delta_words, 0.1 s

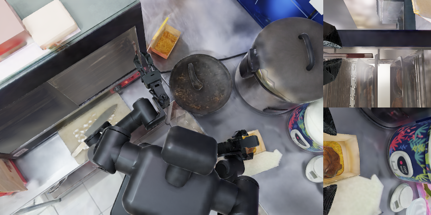R 444 1278 123, 71 70 12, 18 -1 -98, 83. L -102 1075 513, -44 8 90, -90 1 -44, 19. Camera 1428, 0 97 24, 100 0 0

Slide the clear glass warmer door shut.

R right 0 open 1 L right 6 down 2 near 11 tipaway 0 open 1
